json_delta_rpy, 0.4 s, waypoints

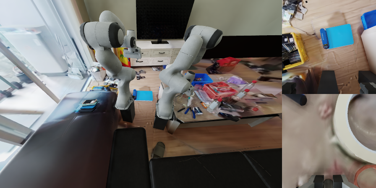R 249 -408 11, 0 0 -100, -67 -74 0, 11. L 325 215 307, -3 -1 -100, 1 -100 0, 78. Camera -597 -104 760, 68 16 -72, 24 -97 0

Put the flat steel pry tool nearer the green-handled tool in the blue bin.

{"right": {"position": {"x": 2.2, "y": 1.3, "z": 0.0}, "rotation": {"roll": -0.1, "pitch": -0.1, "yaw": 0.5}, "grip": 0.00}}
